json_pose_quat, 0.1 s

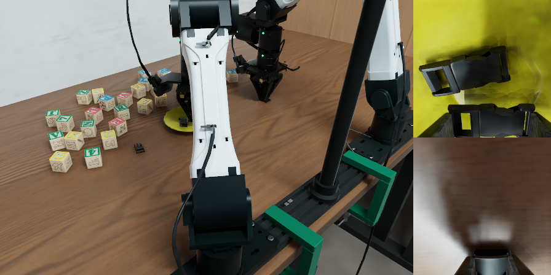R 327 -228 13, -1 0 -100, 6 -100 0, 18. L 357 4 31, -2 2 -100, 70 -71 -3, 42. Camera -212 458 456, 62 -54 -56, -65 -76 0
{"right": {"position": [0.327, -0.228, 0.013], "rotation": [0.000, 1.000, 0.028, -0.005], "gripper": 0.018}, "left": {"position": [0.357, 0.004, 0.031], "rotation": [0.013, -0.924, -0.381, 0.005], "gripper": 0.042}}

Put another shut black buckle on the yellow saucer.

{"right": {"position": [0.325, -0.227, 0.011], "rotation": [-0.001, 0.999, 0.033, -0.010], "gripper": 0.000}, "left": {"position": [0.362, 0.002, 0.028], "rotation": [0.008, -0.922, -0.388, 0.004], "gripper": 0.036}}
